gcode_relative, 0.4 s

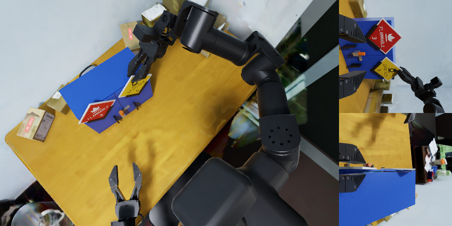R 525 -154 303, 11 71 -70, 99 -15 0, 21. L 318 102 225, 79 -61 0, -61 -79 0, 60. Camera 163 26 1028, 21 -22 -95, -73 -69 0

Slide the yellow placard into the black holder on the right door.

T1 G91 G1 X-1.5 Y-12.9 Z13.3 A0.0 B0.0 C0.0 S22.2
T2 G91 G1 X0.0 Y0.0 Z0.0 A0.0 B0.0 C0.0 S60.3
